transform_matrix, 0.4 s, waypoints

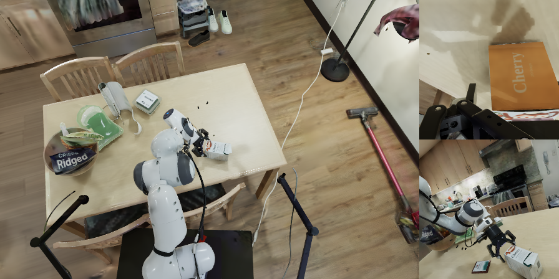R 619 -99 59, -16 -56 -82, 96 -27 -1, 88. Camera -102 -100 1589, 46 0 -89, 0 -100 1
matrix: 0.213 0.964 -0.159 0.619 0.788 -0.265 -0.556 -0.099 -0.578 -0.007 -0.816 0.059; gripper: 0.088

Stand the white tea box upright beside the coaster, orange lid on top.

matrix: 0.212 0.964 -0.162 0.626 0.772 -0.267 -0.576 -0.111 -0.599 -0.003 -0.801 0.063
